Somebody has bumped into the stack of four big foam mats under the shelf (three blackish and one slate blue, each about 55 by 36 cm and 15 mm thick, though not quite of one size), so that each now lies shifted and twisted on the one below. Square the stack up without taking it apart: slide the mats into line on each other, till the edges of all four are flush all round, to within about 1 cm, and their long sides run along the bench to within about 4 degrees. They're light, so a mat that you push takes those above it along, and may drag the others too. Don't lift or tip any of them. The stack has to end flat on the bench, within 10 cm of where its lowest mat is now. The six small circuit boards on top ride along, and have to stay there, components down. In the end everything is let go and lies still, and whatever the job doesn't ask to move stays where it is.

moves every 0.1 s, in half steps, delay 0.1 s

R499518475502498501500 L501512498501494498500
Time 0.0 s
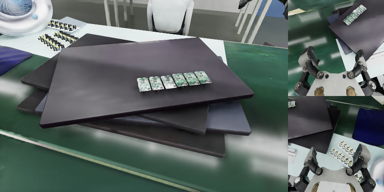C543 R422544426498559419400501503121e448518549 L588540380458561432415500553120e613524499

R496534451505496503500 L503524495503488497500
R498542438505494503500 L497528497503486497500
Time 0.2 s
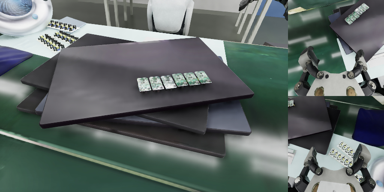C543 R422546423498560420400500503121e446519547 L589541380461562432413501550120e612524499

R499524461 L498516499502492499500
R499522461502494501500 L495516497502492499500
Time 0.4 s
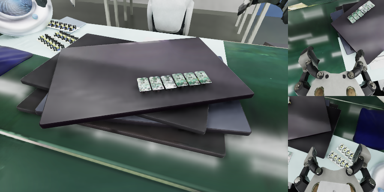C543 R421550418499561421400499501121e442521542 L589544380465563431411501546120e610525500

R496530445503494503500 L501524496503488497500
R495536435506494505500 L496530495505488496500
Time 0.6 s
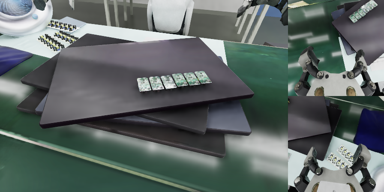C543 R421552413499562422400498499121e440522538 L590546379468564430410502543120e608525500

R498522459 L497518497504492499500
R496518457503496503500 L497516497502492499500
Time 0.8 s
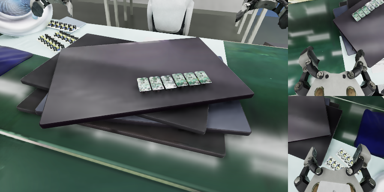C543 R420555408500563423400497497121e437524532 L590548379472565430408502539120e606525500

R495526443503494503500 L501524496503488497500
R494530433503494503500 L498530494503486497500
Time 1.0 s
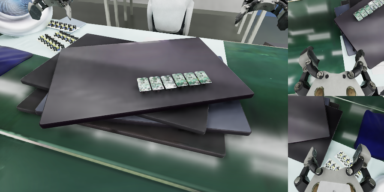C543 R420557403500564423400496496121e436524527 L590550379475566429407503535120e605526500

R496516457 L496518495502492499500
R497514455503496503500 L495518497504492499500
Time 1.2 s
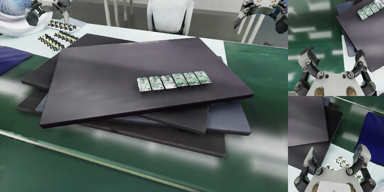C543 R419560397501565424400495494121e434525521 L590553378479567429405504531120e603526500

R495522441505494503500 L500524494503488497500
R493524429505494503500 L498530492503488497500
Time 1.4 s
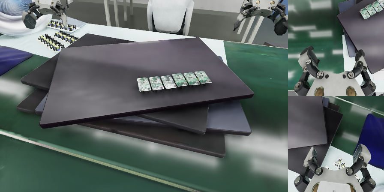C543 R419562393501566425401493492121e433526516 L590555378483568429404505528120e602527500

R495512456 L496518495502492499500
R499510454503496503500 L496516495504492499500
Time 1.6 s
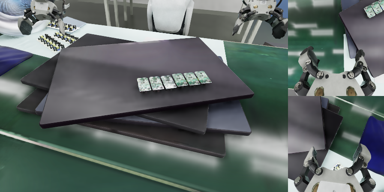C543 R418564387502567426401493491121e432526509 L590557377486569429403505524120e600527499

R495518441505494503500 L502522493503488497500
R495518426505494503500 L500528492503486497500
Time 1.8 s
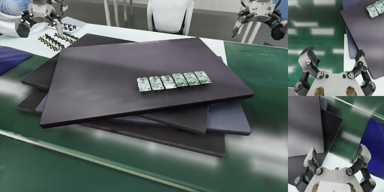C543 R417565382502568427401492489121e432526504 L591559377490570429402506521120e599528499

R494508454 L496518495503492497500
R498506452502496501500 L496518493501492498500
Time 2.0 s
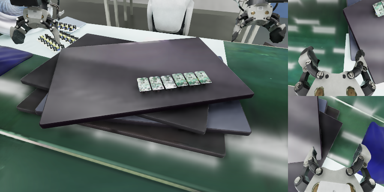C543 R416567376503569428401491487121e432526497 L591562376494571430402507516120e597528498

R494512439505494503500 L501522489503488497500
R494510431503494503500 L497528490506488498500
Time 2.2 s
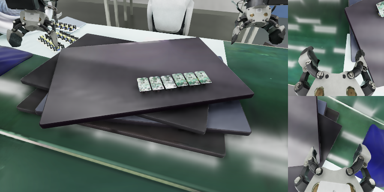C543 R416568371503570429402490485121e432525492 L591563375497572430401509513120e596529497

R494504454 L497516490502492499500
R495504464502498501500 L498512492502494499500
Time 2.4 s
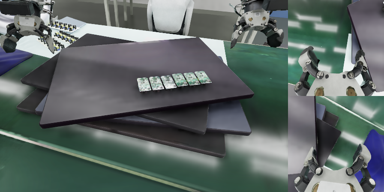C543 R415569365504571429402489484121e432523485 L591566374501573431401509509120e594529496

R497506463505496503500 L500512492501492498500
R499504463 L497512490501494498500
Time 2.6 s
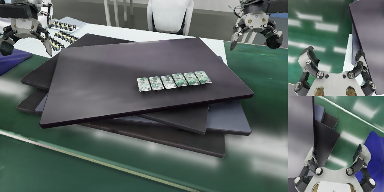C543 R414570362504572431402489483121e433521481 L592567374503573432401510506120e593530495

R497502470 L496510493502496499500
R497504478502498501500 L500506494502496499500
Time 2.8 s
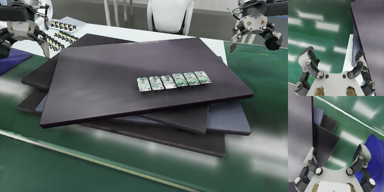C543 R414570358504572431402488482121e433519476 L591568373505573432401511505120e592530494

R499502484 L501506496502496499500
R502500485 L499504496
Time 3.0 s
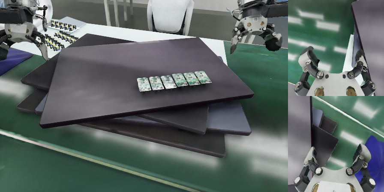C543 R414570356504573432402488481121e434518474 L592569372506574433401511503120e592530493

R500502487 L497504497500498500500
R500504487 L499504496499496498500
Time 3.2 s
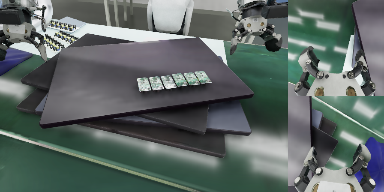C543 R414570355504573432403488481121e434517472 L592569372507574433401511502120e591530493

R500504487502498501500 L499504496
R501504489 L497504497
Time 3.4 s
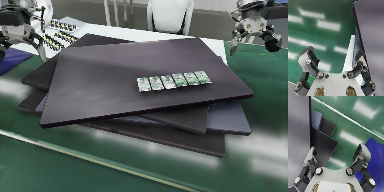C543 R413570353504573432403488481121e434516470 L592570372508574433401512501120e591530492

R502500493
hold
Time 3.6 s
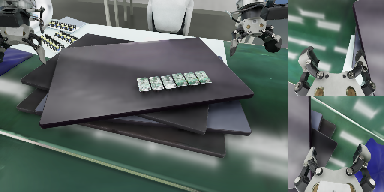C543 R413570352504573432403488480121e434516469 L592570372508574433401512501120e591530492

hold
hold
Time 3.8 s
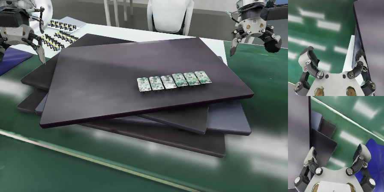C543 R413570352504573432403488480121e434516469 L592570372508574433401512501120e591530492

R506520500 L493518498
R513538500 L485534498
R521538506 L477536499
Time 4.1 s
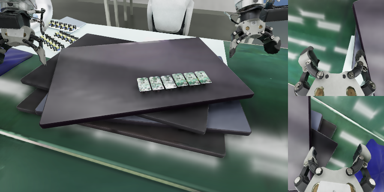C543 R414572352504573432403487480121e435516469 L591572371508573432401512501120e590531492

R526530509 L474526495
R525514505 L475512495
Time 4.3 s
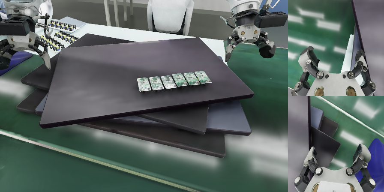C543 R416576353504574432403488480121e436517469 L589575371509574433401512501120e589531492

R521504502 L479504498
R518498503 L480500498
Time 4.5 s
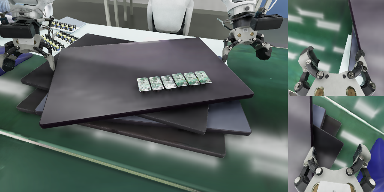C543 R418577353504574433403487480121e437518470 L586576371509574433401512501120e588531491

R520498502 L479500498e506502492
R516498510 L477500492e511504488
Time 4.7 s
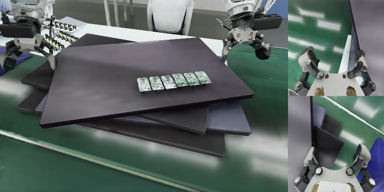C543 R418577354503574433403487481120e437518470 L586576371510573433401513499120e588531491

R511500516499502498500 L476500489501506502500
R506502527499506498500 L473500479501510504500
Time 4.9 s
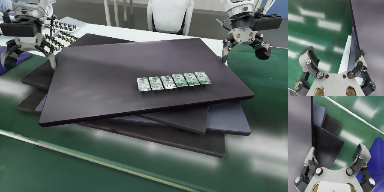C543 R418577355502574433403486482119e437519472 L586576370511573433401514499119e589531490

R503502537499508498500 L471502473501512504500
R504502541499508496500 L472500471501512504500
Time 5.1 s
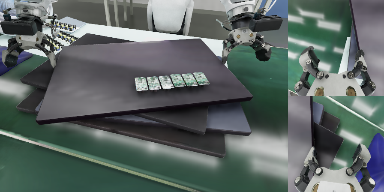C543 R417576358499574433402486486119e436521475 L585576368509574433401514501118e590532488

R506504542499508496500 L473500473501510504500
R508504541499508498500 L473500473499510504500
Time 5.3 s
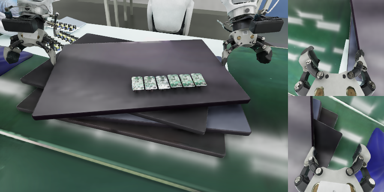C543 R415576362496574432401486490119e436523480 L584576365507574433401513504118e590532485

R508502541499510498500 L471502473499512502500
R508502541499508496500 L471502473501512502500
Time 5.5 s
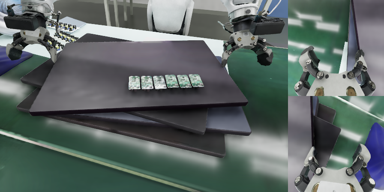C543 R414576366493574433401486495119e436525485 L583576362506574433401513506118e591533482

R508504541499508496500 L469500472501512504500
R508502539499510498500 L467500472501512504500
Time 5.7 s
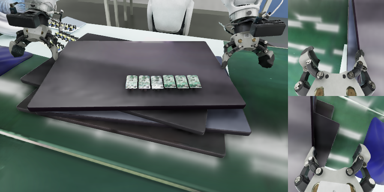C543 R414577371491573433401486499119e436527489 L582576359504574432401513509118e591533480

R510502541499508498500 L467500474501512502500
R510502541499508498500 L467500474501512502500
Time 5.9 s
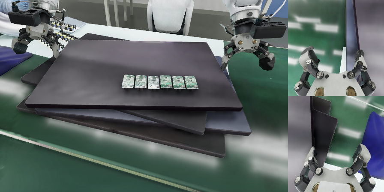C543 R413577375488573433401486503119e437528493 L581576356502574432402513512118e591533477

R508502541499510498500 L463502474501512504500
R510502541499508498500 L463502474501512504500
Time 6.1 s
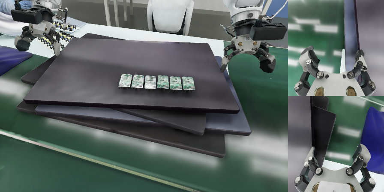C543 R413577379485573434401486508119e437529497 L579576353500574433402514514118e591533474

R510502541499508498500 L463502476501512502500
R512502538501508498500 L461500476501512502500
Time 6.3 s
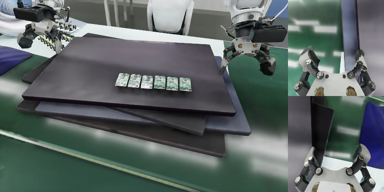C543 R412577383482573434402486512119e438530501 L578576351499574433402513517118e591533471

R512502538501508498500 L461500476501512504500
R512502540499510498500 L459502475501512504500
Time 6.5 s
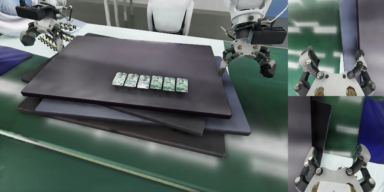C543 R412577387479573435402487516119e439530505 L576576348497574433403514519118e591533468

R514502540499510498500 L459500475501512502500
R516502539499508498500 L460500477501512502500
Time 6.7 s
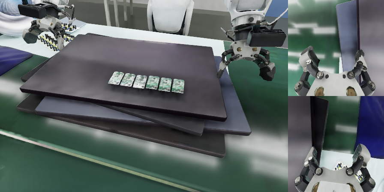C543 R411577391476573436403486521119e440531508 L574576345495574433403513522118e591533465

R515502537499508498500 L460500477499512504500
R517502522 L469500486499508504500
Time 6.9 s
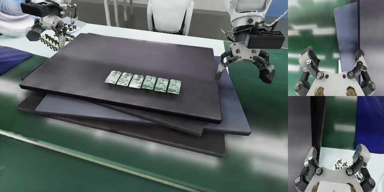C543 R411577395473573437404486525119e441531511 L572576342493574433404513525118e591532462

R518502518499504496500 L470500490501508502500
R517500520499504496500 L467502489501510502500
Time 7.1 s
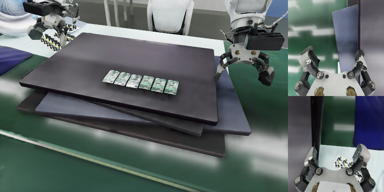C543 R412577398472573438405486527119e442531514 L570576341492574433404513526118e590532460

R517500522499504498500 L467500489501510502500
R516500512 L474502495501506502500
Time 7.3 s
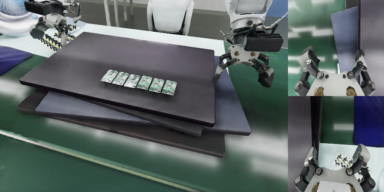C543 R412577400470573439405486530119e443531516 L569576339491574433405513528118e590532459

R515502508499500498500 L474502495501506502500
R515500508499502498500 L474502495501506502500
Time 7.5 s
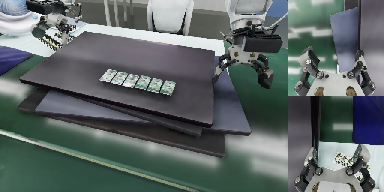C543 R412577402469573439406486531119e443531517 L568576338490574433405513528118e590532458

R516500510 L474500495501508502500
R517500509499500496500 L474500497501508502500
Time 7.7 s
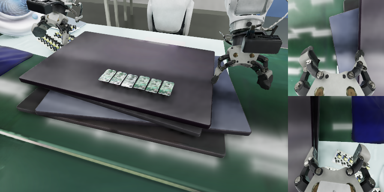C543 R412577403468573440406486532119e444531518 L568576337490574433405513529118e590531457

R516500510499502496500 L474502497501508504500
R515500508 L474502495501506504500
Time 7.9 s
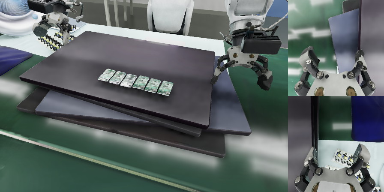C543 R412577404468573440407486533119e444531519 L567576337489574433406513530118e590531456

R516500504 L477502499
R515500500 L478500503
